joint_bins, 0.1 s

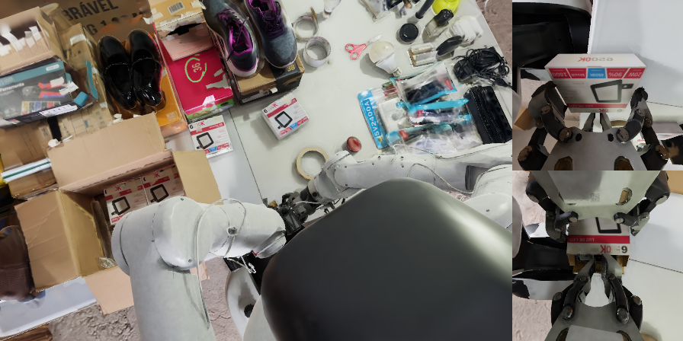R joints -76 -39 32 -105 -75 -33 13, 199 -42 28, 0 77 -64, 100 1 0, 10. L joints -13 -107 59 -102 163 -16 23, 198 21 20, -1 0 -100, 100 1 -1, 118. Camera 207 33 1069, 14 -9 -99, -55 -83 0

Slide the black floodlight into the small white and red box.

127 132 128 127 128 128 125 45 128 128 128 128 128 128 128 239
